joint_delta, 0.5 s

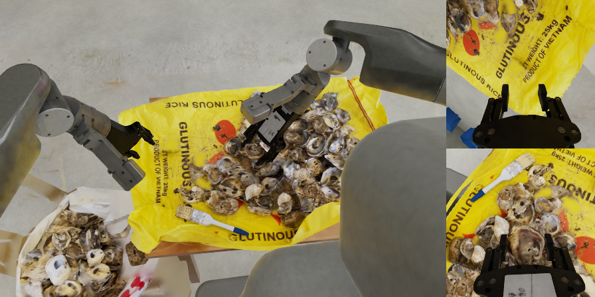R joints 89 25 -100 -82 43 15 62, 378 47 143, -27 54 -80, 88 47 2, 50. L joints -70 79 73 -102 7 -41 -62, 405 301 159, 21 -38 -90, -42 80 -43, 40. Camera 7 158 782, 51 -5 -86, -10 -99 0

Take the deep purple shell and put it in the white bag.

R414410558760579350581458 L549431453410502623616501
